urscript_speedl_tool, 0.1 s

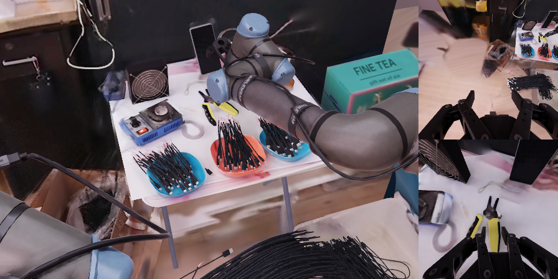R 42 962 1219, -23 94 26, 74 0 67, 42. L -270 580 376, -21 89 41, 88 -2 48, 87. Camera 998, 0 68 73, 100 0 0

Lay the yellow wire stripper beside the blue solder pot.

speedl(in_tool([-0.040, -0.011, -0.153, 0.00, 0.03, 0.00]), a=5) # right
rq_move(57) # right
speedl(in_tool([0.000, 0.000, 0.000, 0.00, 0.00, 0.00]), a=5) # left
rq_move(1) # left
